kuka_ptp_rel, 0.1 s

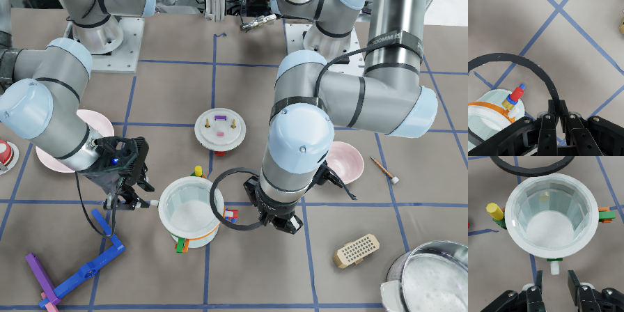R joints 89 -70 104 -129 -66 -81, 588 -136 127, 7 41 -91, 98 -17 -1, 34. L joints -101 -120 -79 -70 90 -143, 645 115 156, -1 -2 -100, 73 68 -2, 9. Camera 876 14 801, -50 5 -86, 1 100 5

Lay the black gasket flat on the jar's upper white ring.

R: GRIP(33.6)
L: PTP_REL {A1 -1.18, A2 -0.91, A3 1.43, A4 -0.51, A5 0.00, A6 -1.93}
L: GRIP(0.4)
